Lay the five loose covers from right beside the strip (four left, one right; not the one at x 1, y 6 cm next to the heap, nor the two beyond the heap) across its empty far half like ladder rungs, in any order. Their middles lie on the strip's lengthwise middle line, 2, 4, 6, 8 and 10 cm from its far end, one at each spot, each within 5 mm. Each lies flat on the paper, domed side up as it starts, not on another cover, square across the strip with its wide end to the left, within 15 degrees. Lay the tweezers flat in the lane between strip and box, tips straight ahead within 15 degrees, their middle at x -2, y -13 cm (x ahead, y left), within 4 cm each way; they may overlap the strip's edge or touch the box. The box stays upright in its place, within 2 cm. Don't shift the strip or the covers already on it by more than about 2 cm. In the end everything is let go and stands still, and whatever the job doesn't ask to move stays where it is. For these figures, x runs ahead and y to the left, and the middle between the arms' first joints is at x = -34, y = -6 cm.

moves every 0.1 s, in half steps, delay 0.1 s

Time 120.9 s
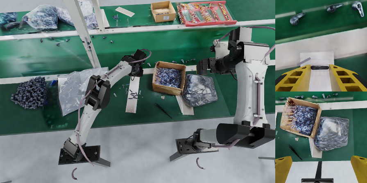C561 R583638358496590543600502504094 L496708405504590544599500490028

hold
L498504500500498500490
L496508502500496500490
L493512505500494498490
L491518507500492498490
L493520505500492498490
L492524501500494500490
L496526497
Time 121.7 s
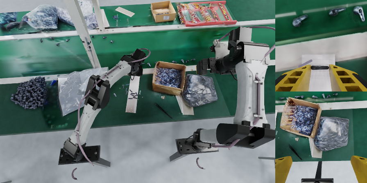C561 R583638358496590543600502504094 L496707406505589545600498493028

L493528493497498504490
L491528489495498505490
L491528489495498505490
L493528489495498505490
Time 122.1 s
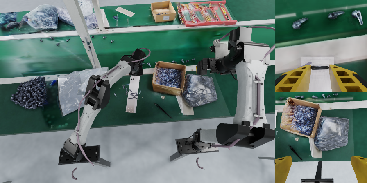C561 R583638358496590543600502504094 L496707407505589546600497493028

L493524491495498505490
L495520495
L497518494
L497518494
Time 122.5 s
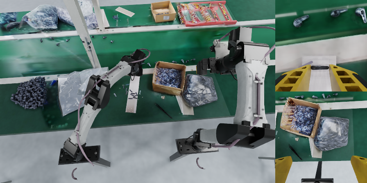C561 R583638358496590543600502504094 L495708406504589546600498494028

L499518494
L499518494
L500516496
L500516496
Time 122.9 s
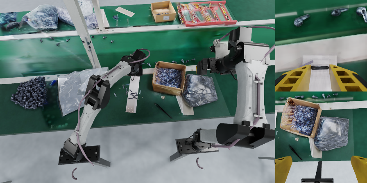C561 R583638358496590543600502504094 L495708406504589545600499495028

L500514498
L500514498
L500512498
L500504500
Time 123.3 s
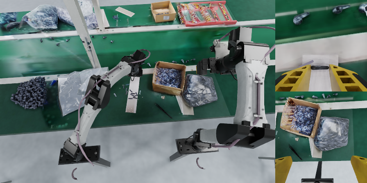C561 R583638358496590543600502504094 L495710406503590544600499495028

hold
hold
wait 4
L502498500502502498514
L502498500502502498512
